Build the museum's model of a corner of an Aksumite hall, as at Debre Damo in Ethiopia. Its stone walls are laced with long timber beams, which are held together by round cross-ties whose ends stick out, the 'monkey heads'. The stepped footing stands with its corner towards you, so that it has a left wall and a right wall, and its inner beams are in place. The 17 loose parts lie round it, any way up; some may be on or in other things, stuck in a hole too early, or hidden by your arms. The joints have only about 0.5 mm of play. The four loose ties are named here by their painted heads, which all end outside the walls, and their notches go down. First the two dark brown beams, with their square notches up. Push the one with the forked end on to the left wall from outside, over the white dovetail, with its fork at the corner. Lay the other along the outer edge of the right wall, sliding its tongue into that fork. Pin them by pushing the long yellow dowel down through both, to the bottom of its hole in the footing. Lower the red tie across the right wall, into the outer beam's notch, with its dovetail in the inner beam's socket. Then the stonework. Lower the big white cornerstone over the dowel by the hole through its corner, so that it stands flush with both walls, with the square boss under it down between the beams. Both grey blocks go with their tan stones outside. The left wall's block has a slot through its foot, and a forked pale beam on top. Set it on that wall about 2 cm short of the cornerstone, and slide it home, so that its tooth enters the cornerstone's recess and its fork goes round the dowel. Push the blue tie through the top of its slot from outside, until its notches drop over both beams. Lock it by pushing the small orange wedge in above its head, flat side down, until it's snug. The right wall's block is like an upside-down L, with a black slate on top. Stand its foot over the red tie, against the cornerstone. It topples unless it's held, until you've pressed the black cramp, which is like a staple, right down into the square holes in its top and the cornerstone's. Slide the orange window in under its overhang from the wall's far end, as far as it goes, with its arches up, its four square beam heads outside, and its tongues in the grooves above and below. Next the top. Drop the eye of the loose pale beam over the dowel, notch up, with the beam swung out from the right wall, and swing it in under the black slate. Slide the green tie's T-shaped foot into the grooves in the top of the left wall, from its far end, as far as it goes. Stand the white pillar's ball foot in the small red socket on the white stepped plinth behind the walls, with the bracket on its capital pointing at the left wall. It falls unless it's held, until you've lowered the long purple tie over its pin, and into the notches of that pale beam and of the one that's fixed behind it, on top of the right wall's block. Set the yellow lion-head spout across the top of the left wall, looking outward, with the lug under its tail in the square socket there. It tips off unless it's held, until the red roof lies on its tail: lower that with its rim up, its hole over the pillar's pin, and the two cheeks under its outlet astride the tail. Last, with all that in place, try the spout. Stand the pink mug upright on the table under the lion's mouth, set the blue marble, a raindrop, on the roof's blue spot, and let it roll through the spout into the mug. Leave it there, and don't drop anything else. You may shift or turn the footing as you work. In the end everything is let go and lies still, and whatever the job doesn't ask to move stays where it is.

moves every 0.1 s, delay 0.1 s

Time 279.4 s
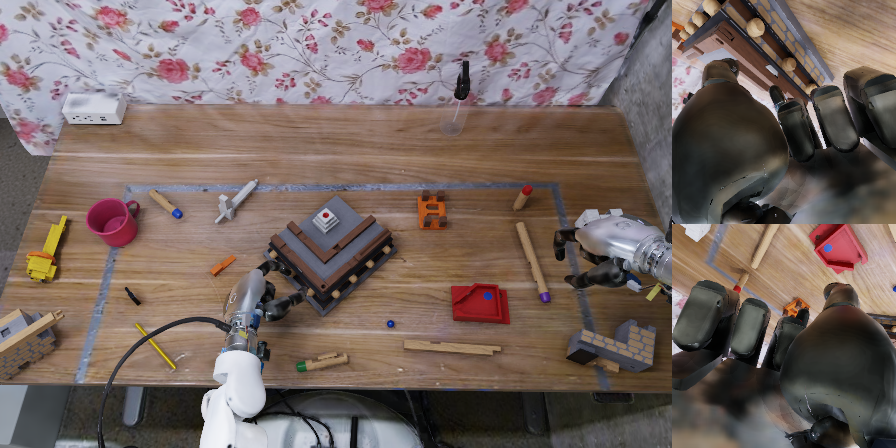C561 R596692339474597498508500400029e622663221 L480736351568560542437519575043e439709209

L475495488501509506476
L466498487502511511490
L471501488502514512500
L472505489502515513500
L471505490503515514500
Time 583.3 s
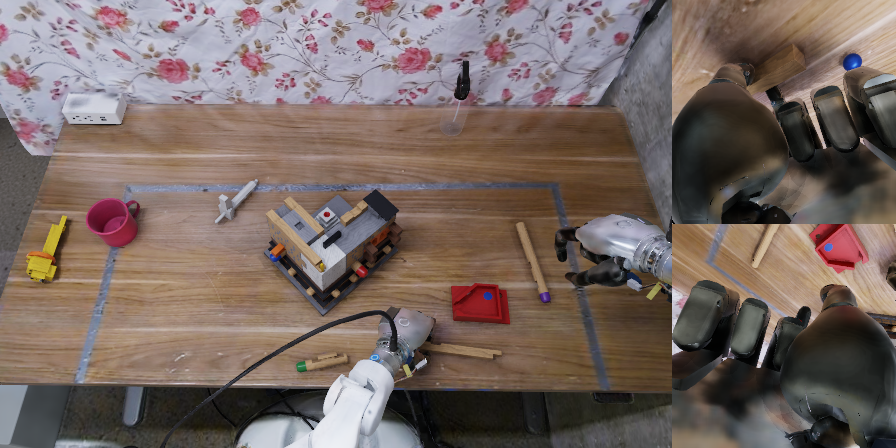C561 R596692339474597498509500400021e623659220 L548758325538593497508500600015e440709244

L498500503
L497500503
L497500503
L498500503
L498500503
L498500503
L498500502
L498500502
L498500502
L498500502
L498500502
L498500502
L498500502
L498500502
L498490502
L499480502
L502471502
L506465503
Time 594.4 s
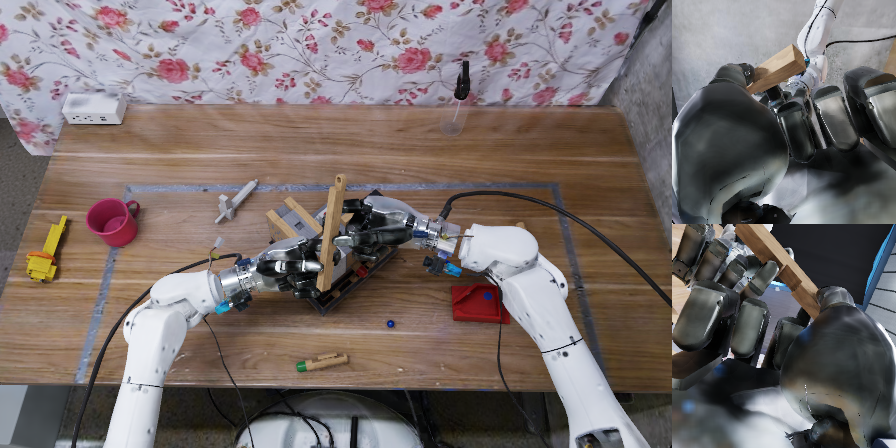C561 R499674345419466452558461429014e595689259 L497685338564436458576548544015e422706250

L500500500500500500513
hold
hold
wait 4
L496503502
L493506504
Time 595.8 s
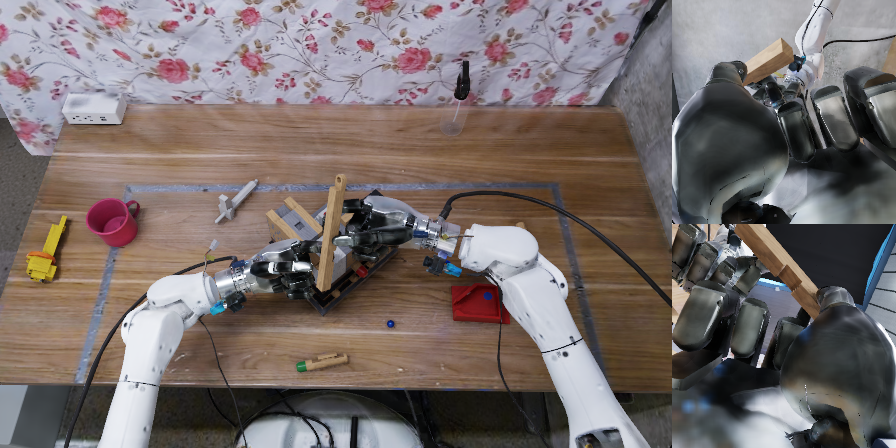C561 R499674345419466452558461429014e595689259 L494689339564435458577548543027e420705251

L495503506
L495501506
L497499505
L499497503e493496506
L500496502e493496505
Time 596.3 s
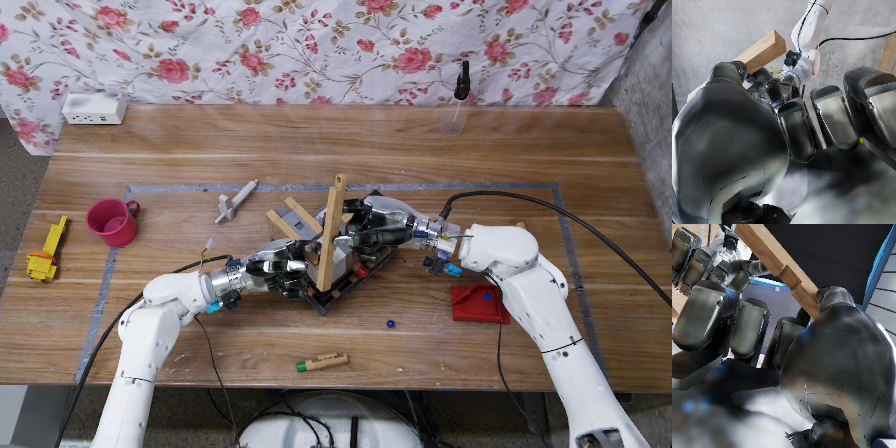C561 R499674345419466452558461429014e595689259 L492691341564435458577547543027e418704253

L500499502
L500497503
L500496503
L500497502
L500498501
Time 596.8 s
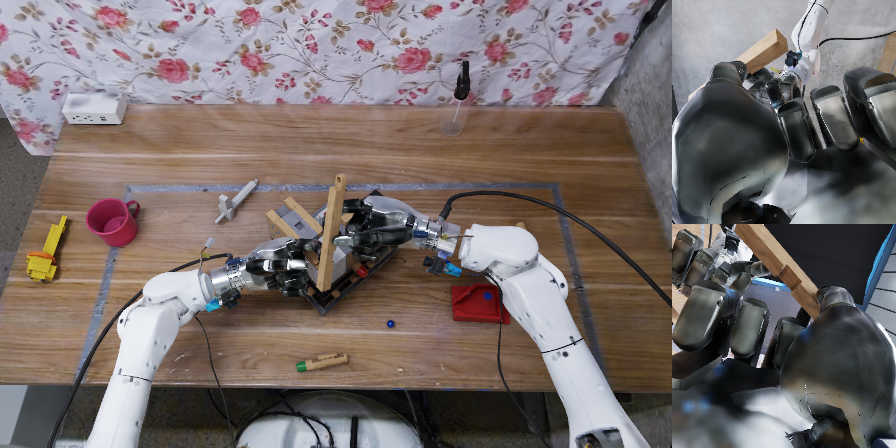C561 R499674345419466452558461429014e595689259 L492690341564436458576548543027e416703253

hold
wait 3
R501501500504499495490 L488492502502499502500
R501503501508498491490 L475484504504497504500
R501500502509498492490 L471482506504495505500
R501501502509497492490 L470484504505493508500
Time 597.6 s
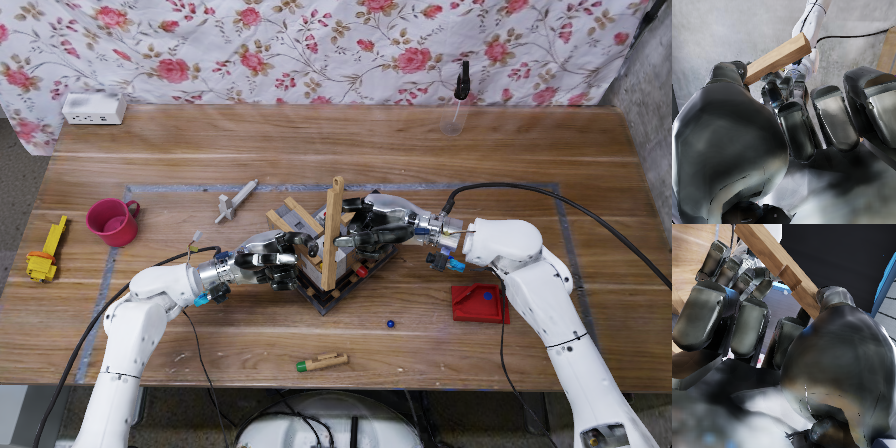C561 R500674345417477449556462427014e596686261 L485685343568440457573549548027e412701253

R502505503510497490490 L469486502506492511500
R502504504508499491490 L474492500505494509500e473490488
R503504504508499491490 L472496499505494510500e473488488
R503506503510497490490 L468500500506493512500
R502503503508497492490 L472500500505494510500
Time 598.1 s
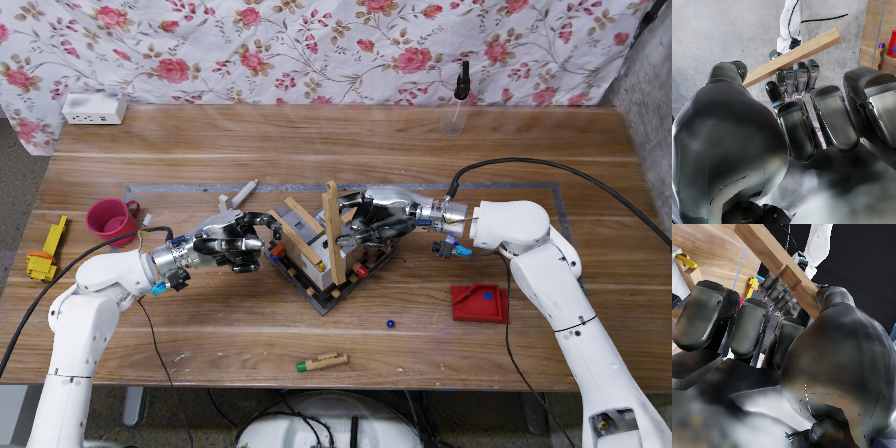C561 R501677346417499444553464423014e598682266 L471678346581458460558552563027e401696250

R502504505508498492490 L472502500505494510500
R503508505509498490490 L467503500506493512500
R503505504508498492490 L471503500505494510500
R504505504508498491490 L472505499505495510500
R504507505510498489490 L468506499506495512500
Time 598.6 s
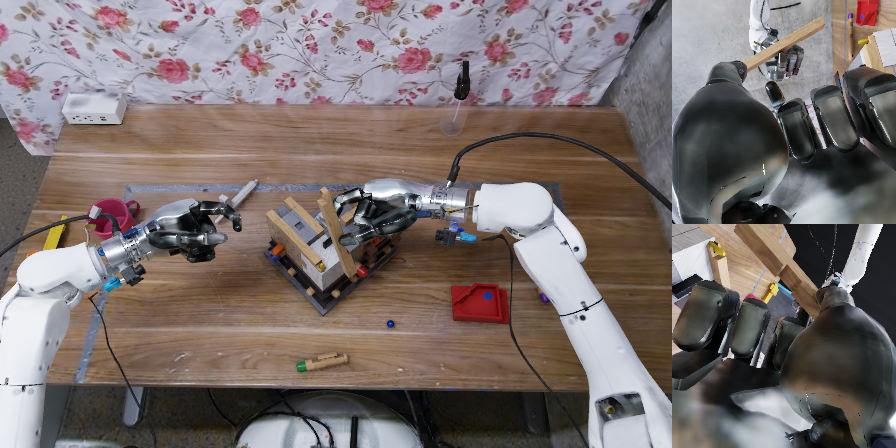C561 R502680348421519442550466420014e599677270 L458676347591476465542553574027e392691246

R503505504508498492490 L472505499505496510500
R502504502508497492490 L471505498505496511500
R503508504510497490490 L467507497506496513500
R503504504508498492490 L473505497505496510500
R502505503508498491490 L473506496505497511500e484484487
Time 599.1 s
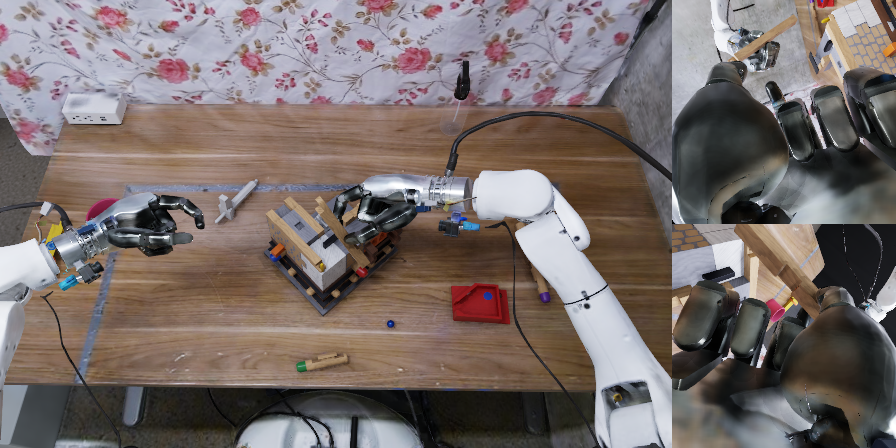C561 R504683350427540444548471417014e600673272 L443676348595498470527549583027e385685242

R504508504511497489490 L468508495506497515500e482481485
R502504502508498492490 L474507496504497511500
R502505503508498492490 L476506495504498511500
R504509505510497489490 L472508493506498514500
R504509506512497487490 L466505493508497517500
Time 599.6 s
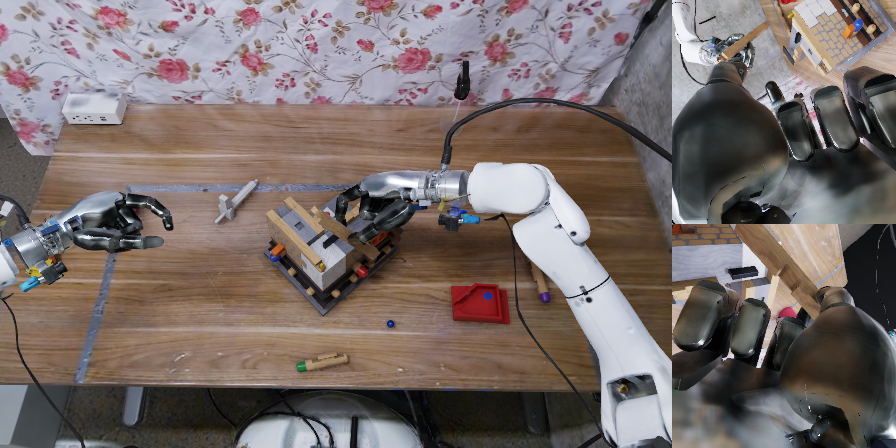C561 R506688353438560449546475415014e601669274 L430676347594523476513542590027e380679238

R504508505513497487490 L468506491508498517500
R504509505513496487490 L473507490507500517500e488481484
R504509506513496487490e504487505 L475507490507500518500e488481484
R504509506513496487490e504487504 L476510490507500519500
R504510505513496486490 L479509490507501518500
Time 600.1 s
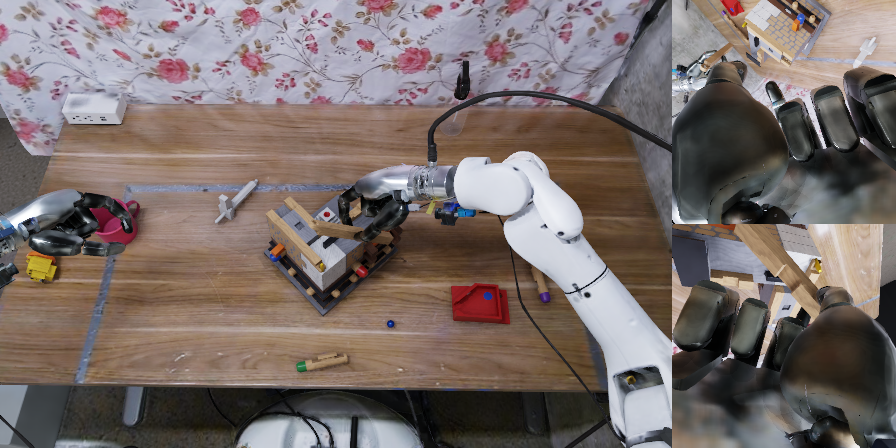C561 R509693356457582462545484412014e602664276 L416676345583554484501528596027e375672232

R504510505512497487490 L482510490506502517500
R503510505512497487490 L483511490506503517500
R504511505512497487490 L485514491506503518500
R503511505512496487490 L486515492506504518500e496490488
R504511505512496487490 L488518492506505517500e496491489
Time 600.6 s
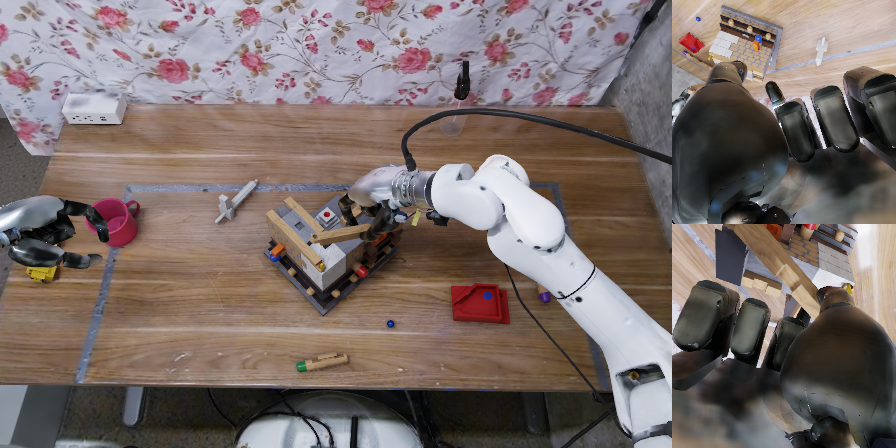C561 R511698359480596480547491412014e603662278 L408680342562578491499513599027e373669228

R504512505513496487490 L487522492505505518500
R504513504513496487490 L488524492504505517500
R503514504511497487490 L489523494505505517500
R501509501506498492490 L493516495503503510500
R500510500504498495490 L497512495501503507500
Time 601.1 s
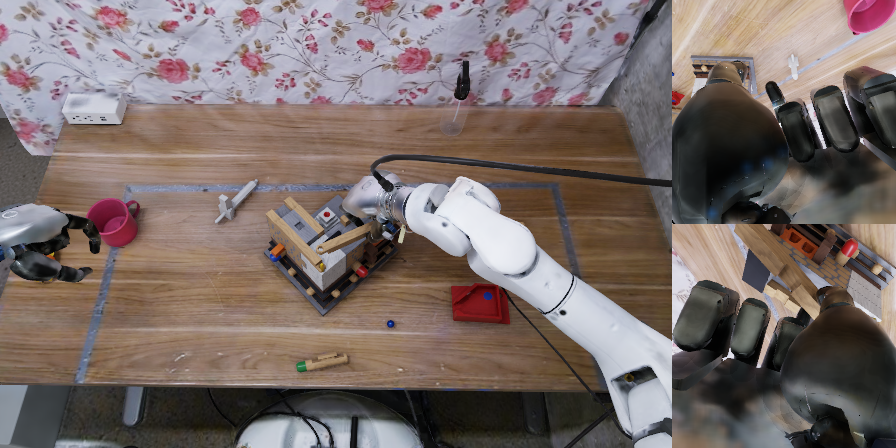C561 R514704362501600497550497413014e603662278 L402687340537593496504502600027e372667225

R502512503505499496490 L496512496501503508500
R502514502504499496490 L496512497501503508500
R501513500502499497490 L497510497501503507500
R501508500502499498490 L498508497501502505500
R500507500 L499506497
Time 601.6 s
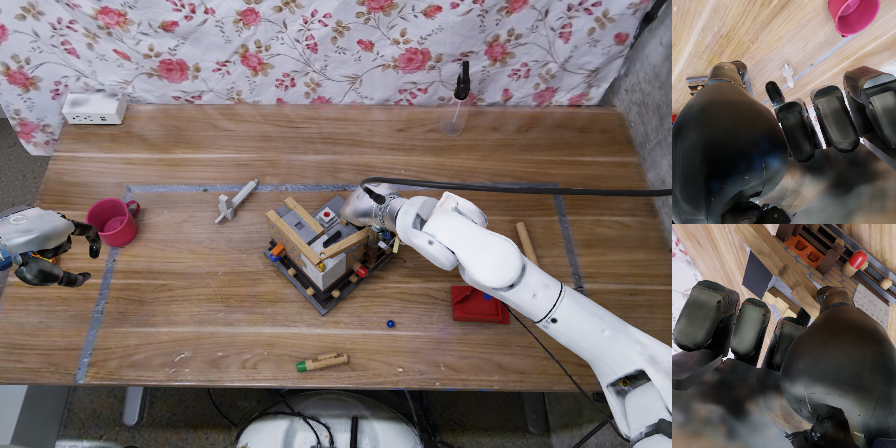C561 R515709363507600503551499414014e602663277 L401690340526597499509499600027e372666225

R500508499 L499505497
R500509499 L499506497
R501508500 L499505497
R501507500 L499505497
R501504501 L500504498
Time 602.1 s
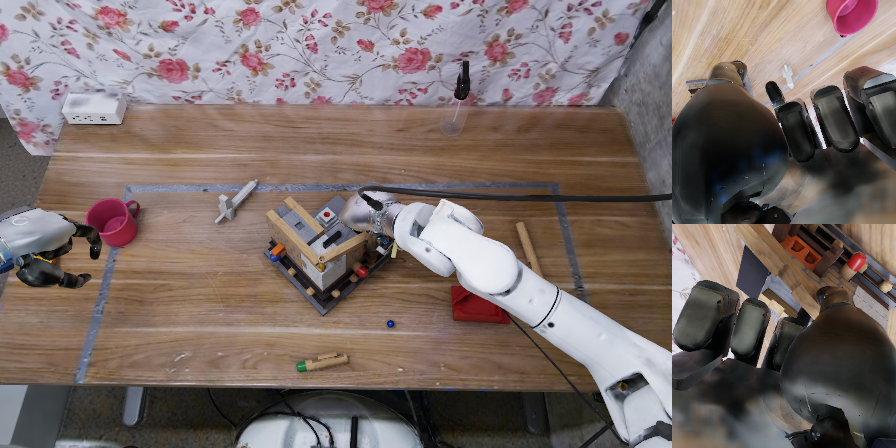C561 R514712363507600504551500414014e602664277 L400691340526597498509499600027e372666224

R501502500 L500503499
hold
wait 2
R500503499499500499490
R500505498498499499490
R500504499
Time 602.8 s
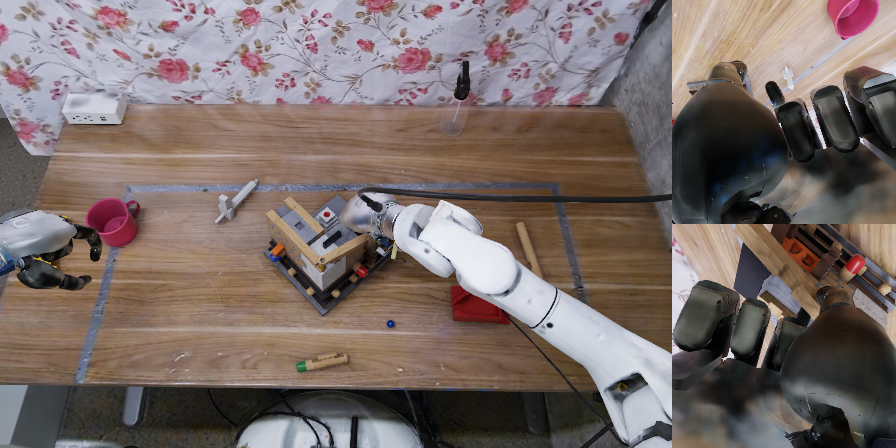C561 R514713363508600503552498414014e602664277 L400692340525597498509500600027e372667224

hold
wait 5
R500501500
R500503500
R500504500
R500505499
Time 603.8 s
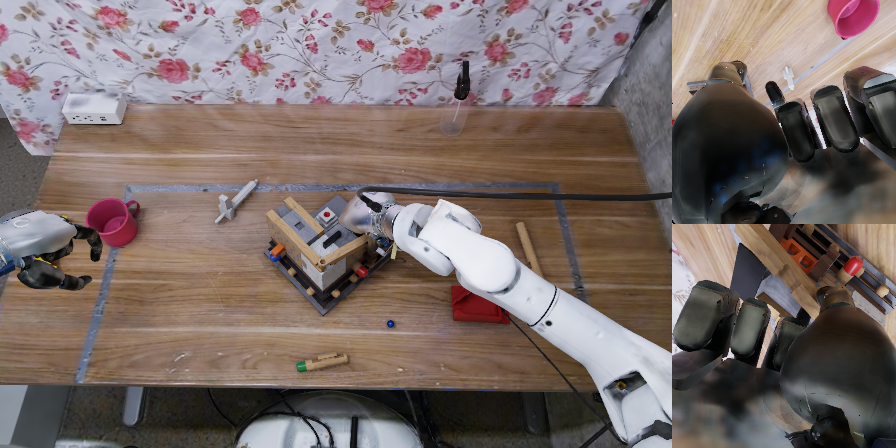C561 R514714363508600502552498415014e602664277 L400692340525597498509500600027e372667224

R500505500
R500505500
R501503500
R501502500
hold
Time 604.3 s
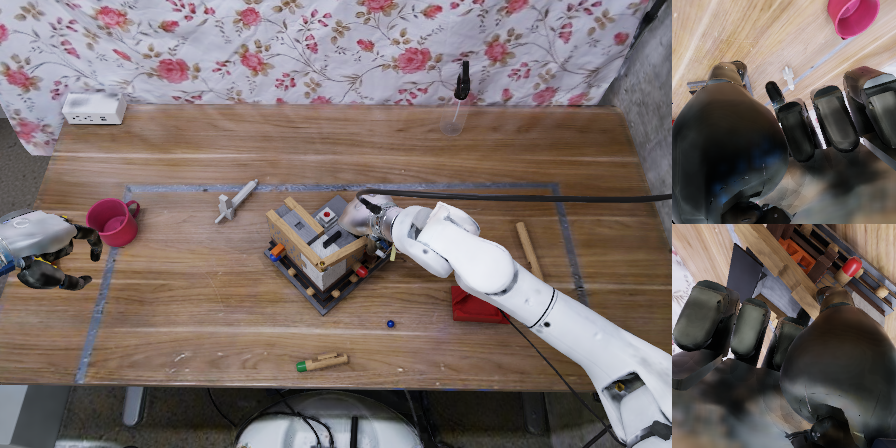C561 R514716363508600502552498415014e602665277 L400692340525597498509500600027e372667224

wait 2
R501503500
R501505500
R501507500
R502507500499501499490
R501505500
R501502500
hold
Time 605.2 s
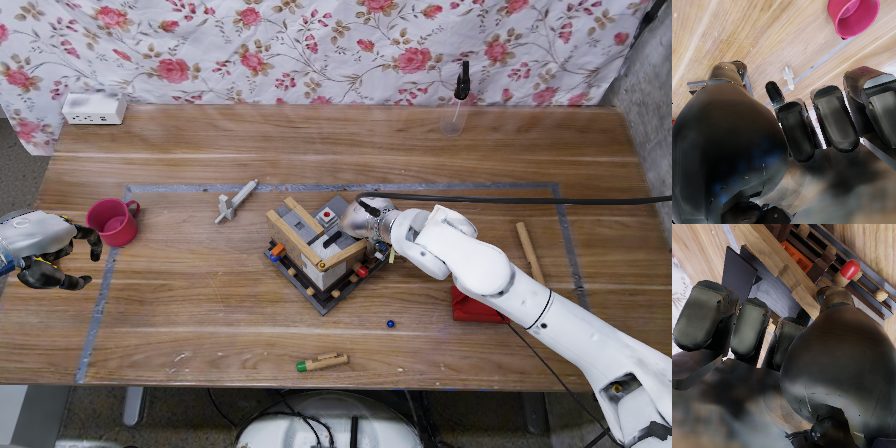C561 R514718363508600502552497414014e601666277 L400692340525597498509500600027e372667224

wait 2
R500500502500498500490
R499500503500495500490
R499500505500494500490
R499499505500494499490
R498500505500494499490
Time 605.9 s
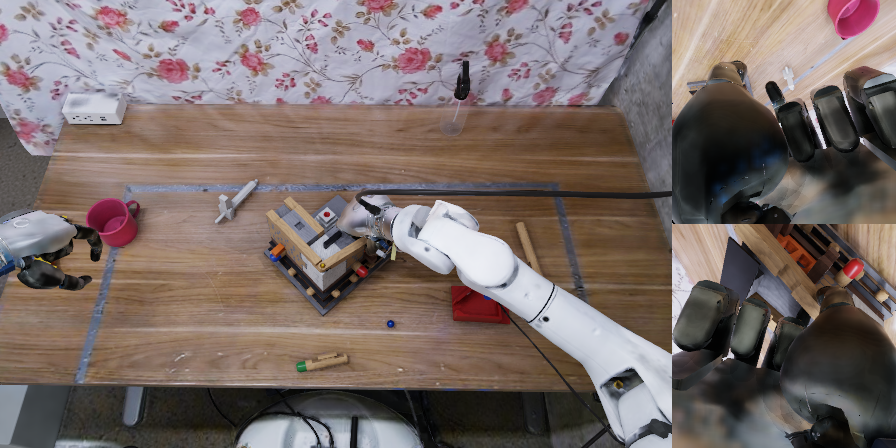C561 R513718364509600502558497419014e601664278 L400692340525597498509500600027e372667224

R498500505500494500490
R498500504500495500490
R498500504500495500490
R498500504500494500490
R498500504500494500490
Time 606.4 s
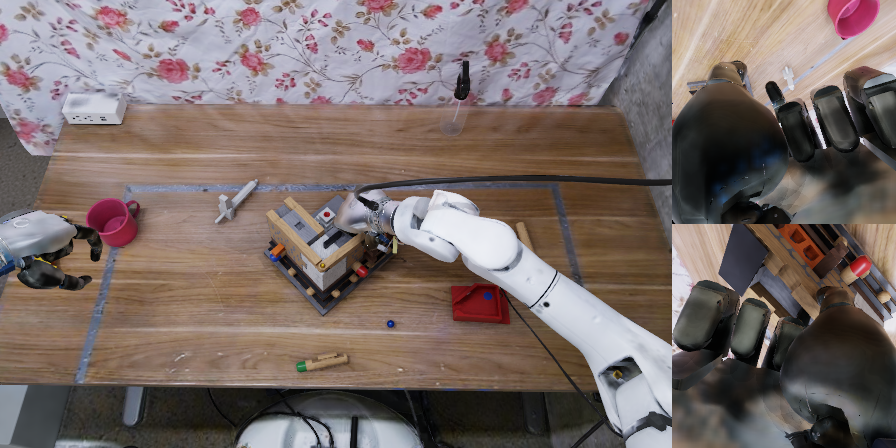C561 R512718366508600503566497425014e600663280 L400692340525597498509500600027e372667224

R499500503500496500490
hold
hold
hold
hold
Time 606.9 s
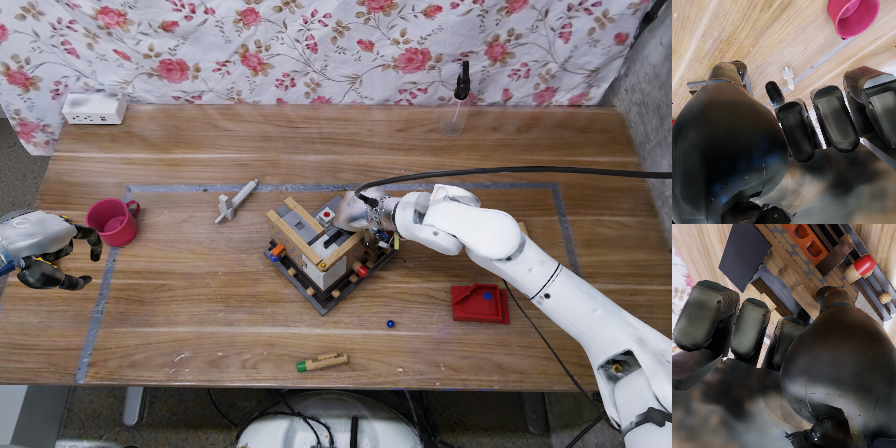C561 R512718366508600504569497427014e599662281 L400692340525597498509500600027e372667224

R500500500500500500514
R501500500500500500511
R501500500500500500508
hold
R499496500
R499492500
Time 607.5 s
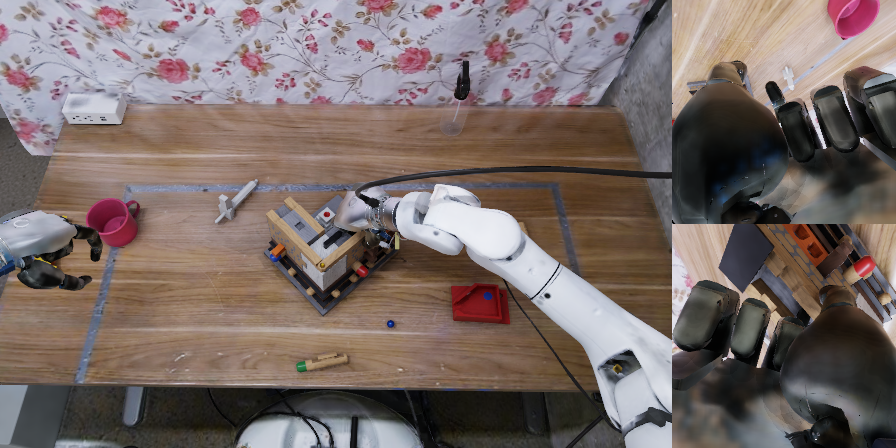C561 R512718367509600504569497427018e599661281 L400692340525597498509500600027e372667224

R499486500
R498482499
R498478499
R498476500
R498484501
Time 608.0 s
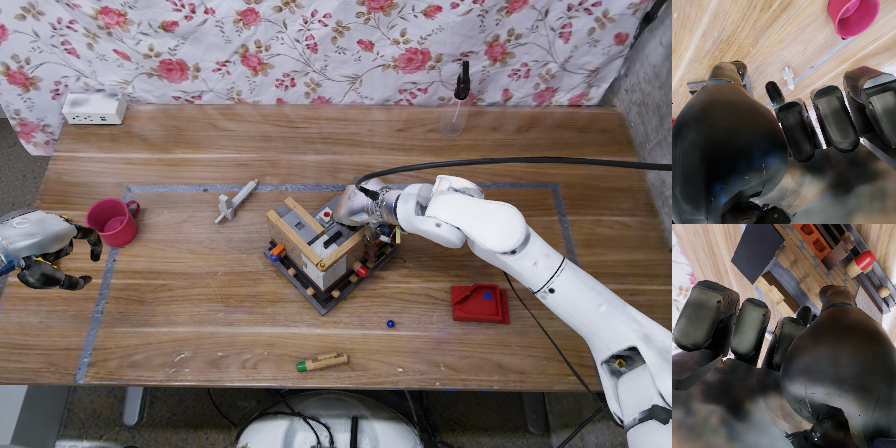C561 R512711366509600503569496427018e600659282 L400692340525597498509500600027e372667224

R498492500
R498498498
R499499499
hold
hold
R491486483499505502512
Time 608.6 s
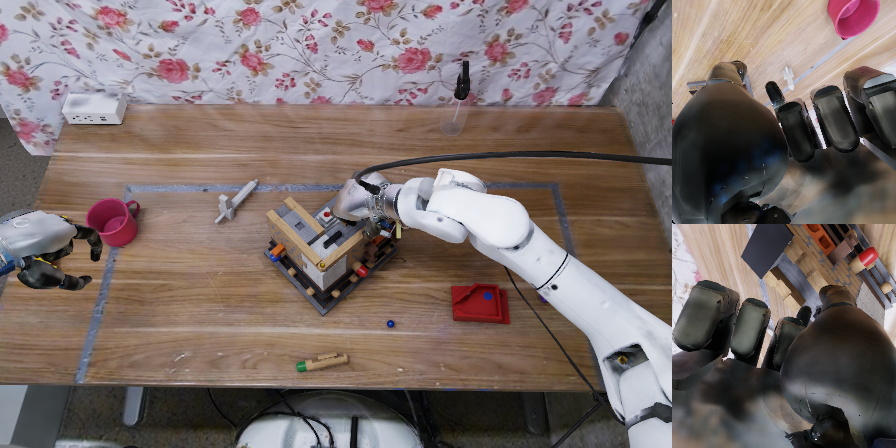C561 R512709367509600504569497427018e600659282 L400692340525597498509500600027e372667224

R484472466499509504512
R478480459499509505507
R481497462499509505500
R483508463498510505500
R488506473498506504500
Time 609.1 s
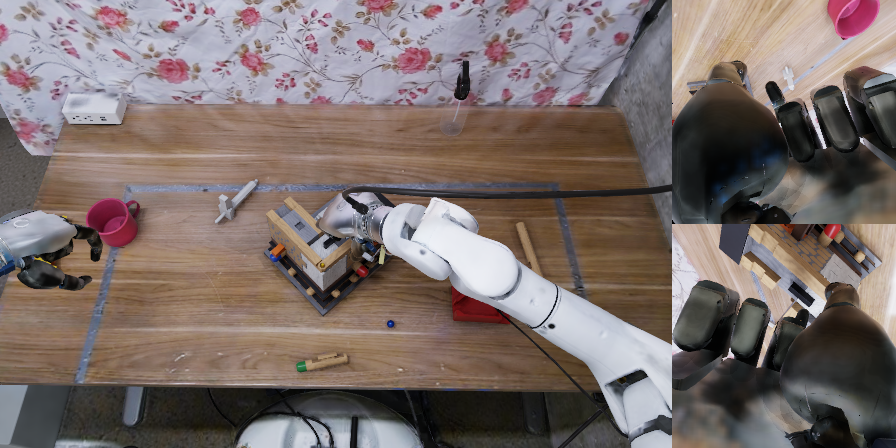C561 R504703351501600500554500416030e601664278 L400692340525597498509500600027e372667224

R488511475499506503500
R489516475499508503500
R484523465497507504500
R488518474498505503500
R489520477498505503500e497510495
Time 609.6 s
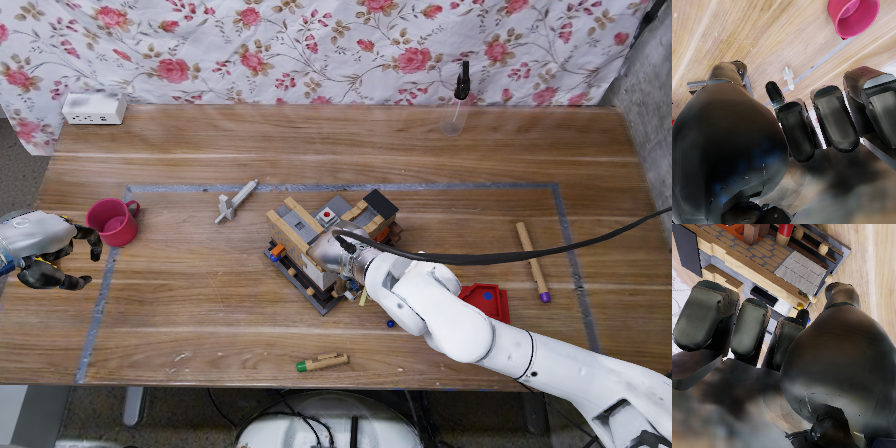C561 R498710339496600499544501410030e600672274 L400692340525597498509500600027e372667224

R489524477499506503500e496512494
R488529472498506503500
R490522477498504502500
R491524478498504502500
R491527480499505503500
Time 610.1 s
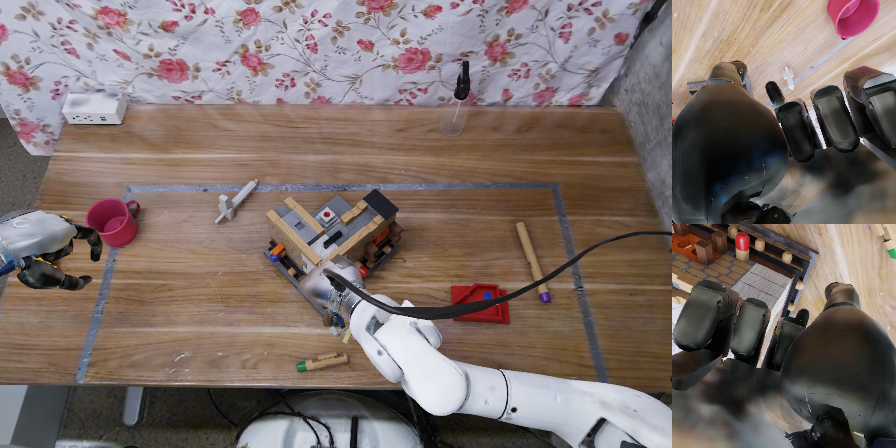C561 R494719331491600499534502406030e597679270 L400692340525597498509500600027e372667224

R489534474497505503500
R492525480498504502500e492513493
R493526483498504501500
R493529485499504502500
R491534481498504502500
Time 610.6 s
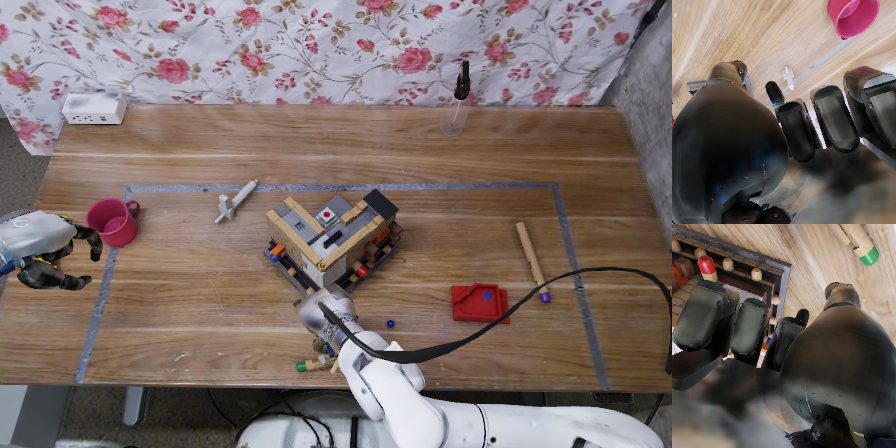C561 R490732323486599498526502403030e593687265 L400692340525597498509500600027e372667224

R495528484498504501500
R495524489
R496521493
R498520493500501500500
R498516494
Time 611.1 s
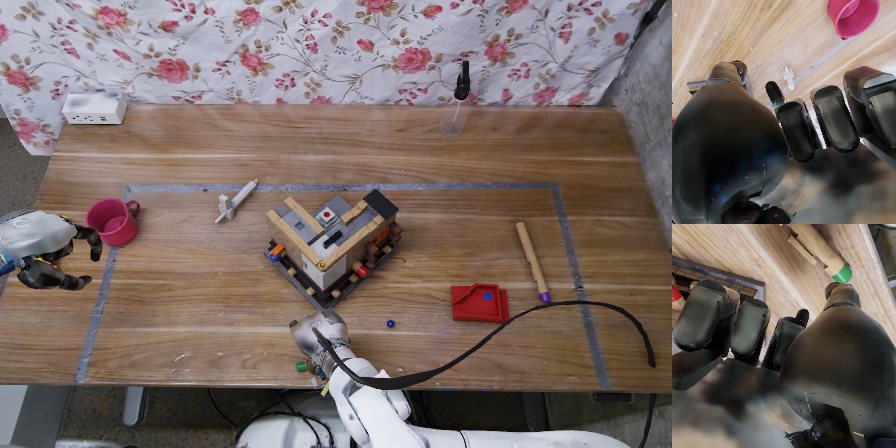C561 R487743317484599498522501402030e590693260 L400692340525597498509500600027e372667224

R498513495
R499511497499501500500
R499509498
R499509498
R499508497
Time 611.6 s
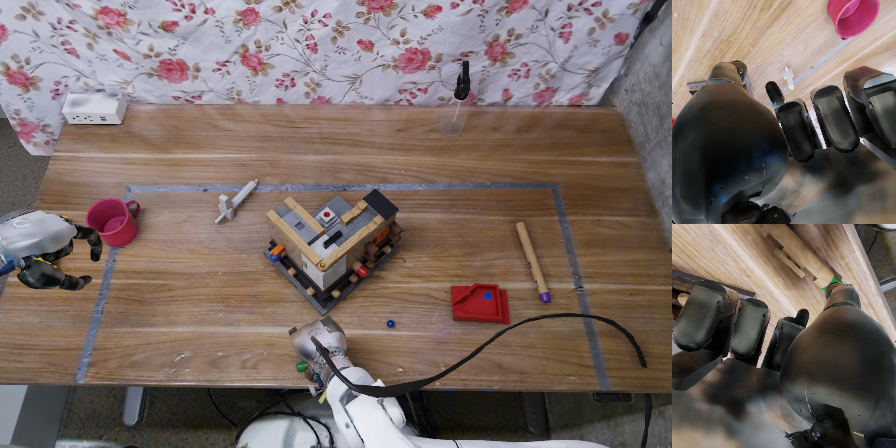C561 R486748316484599497521501402030e588695257 L400692340525597498509500600027e372667224

R499509497
R499506498
R500504499
hold
hold
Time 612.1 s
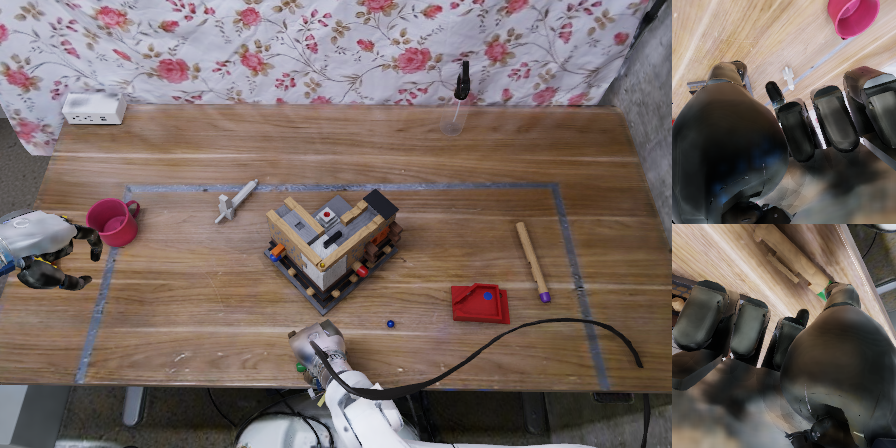C561 R486750315484599497521500402030e587696256 L400692340525597498509500600027e372667224

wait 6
R499506499501502499500
R498510499501503497500
R497513497500502496500
R498507499
R500505501
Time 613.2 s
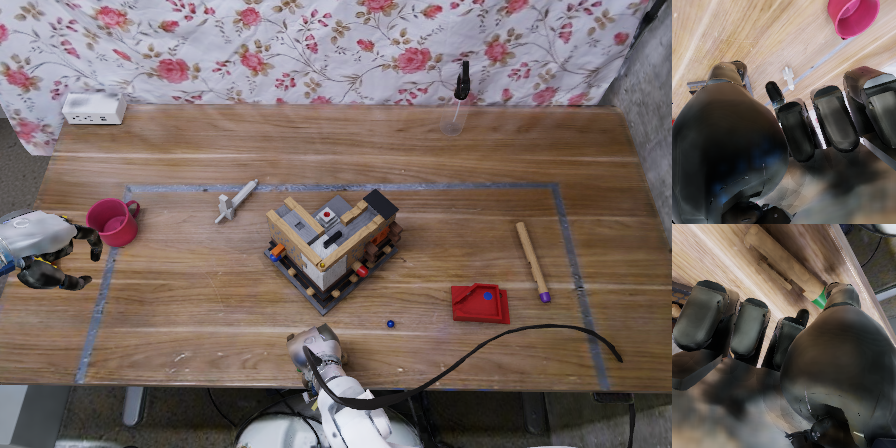C561 R485754315488599498518500402030e584697256 L400692340525597498509500600027e372667224

R500506501
R500507501500501499500
R499508499
R499507500
R500505500
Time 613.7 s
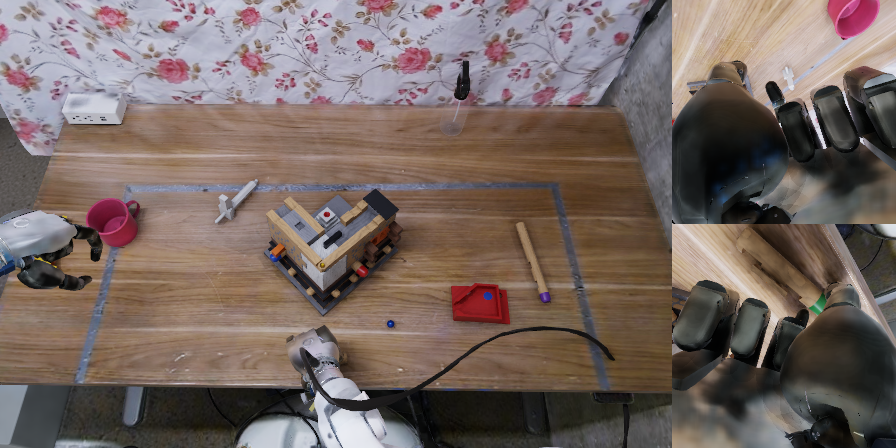C561 R485757315489599498517500402030e583698256 L400692340525597498509500600027e372667224

hold
hold
hold
R500501500501500500468
R500502500501500500468
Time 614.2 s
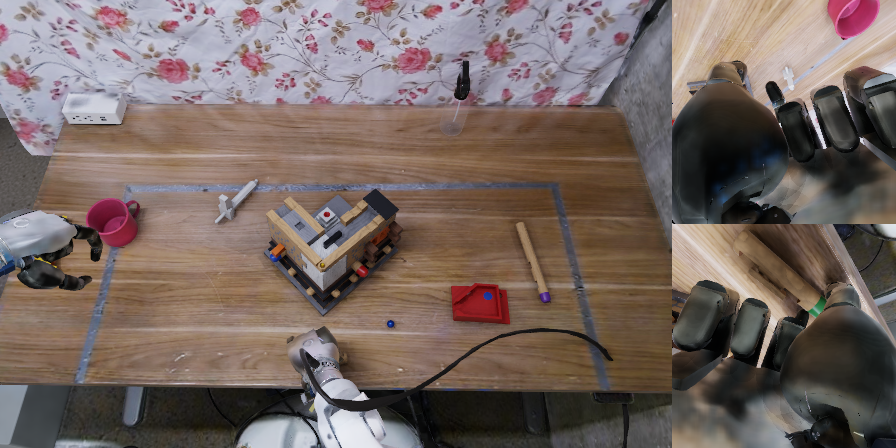C561 R485758315489599499517501402017e582699255 L400692340525597498509500600027e372667224

R500502500500500500487
R500501500500500500487
R501501500500500500487
hold
hold
hold
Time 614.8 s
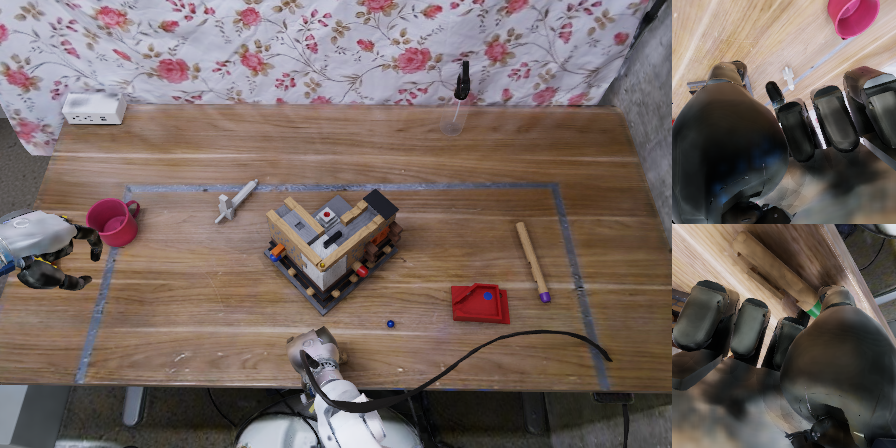C561 R485758315488599499517501402017e583698256 L400692340525597498509500600027e372667224

R501491499
R501481499
R499472501
R497469503
R498480503
R498490503
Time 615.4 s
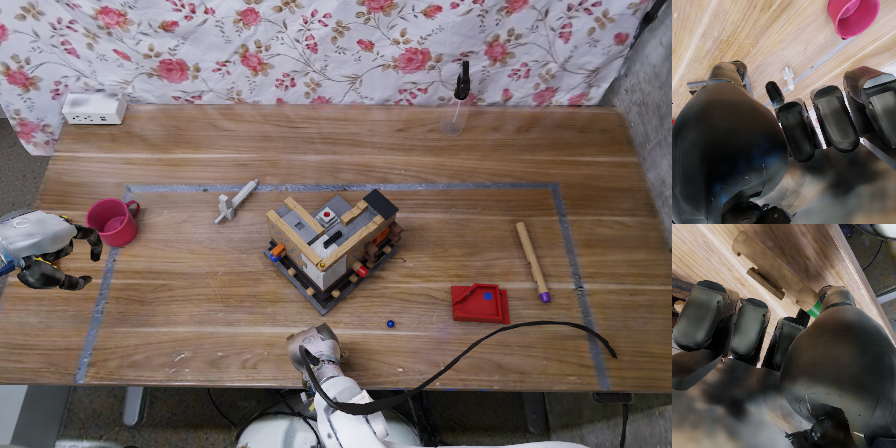C561 R485749315489599499517500402017e583697258 L400692340525597498509500600027e372667224

R499496502
R499497501
R499497501
R499497501
R499498501
hold
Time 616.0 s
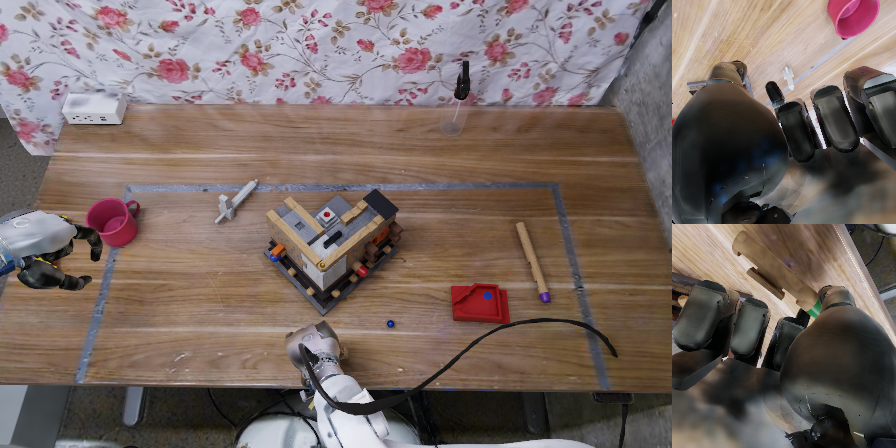C561 R485748315489599499517501402017e583696259 L400692340525597498509500600027e372667223

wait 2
R500486507499501500490 L502501495498497501500
R501473513497501501490 L505503490496493503500
R500462520 L508505487495492504500
R501474514 L507504490496495502500
R501477515498500501490 L507513493497495504500
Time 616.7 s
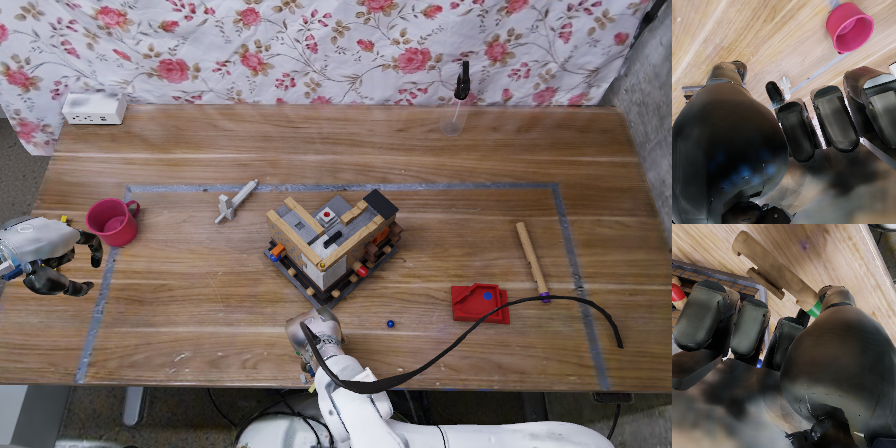C561 R485737320487599497516499401017e583693265 L402693336522597495500505600027e373668220

R502475516495501502490 L508523494497493507500
R503465525496502503490 L514529491496493507500
R501475518e502481522 L512521493497496504500
R501476517498500501490e503478524 L512523495499497505500
R502474518497500501490 L512529498500496508500
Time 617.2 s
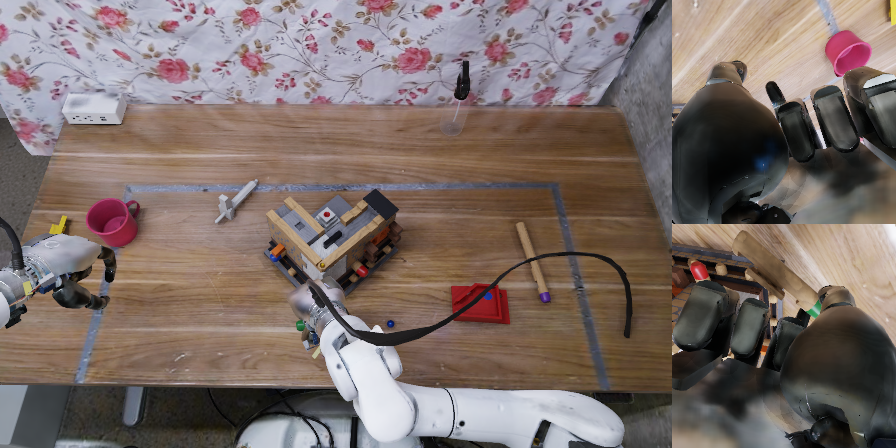C561 R486727327484598489515491402017e584685274 L404703335511599494487507599027e374670217

R503467525497501502490 L518537495499497508500
R503477519e503477519 L515525496499498505500
R503477519497502501490e503473521 L518521499501499506500
R504474520496501501490 L520522504505499509500
R503467526496502502490 L527528502505501510500
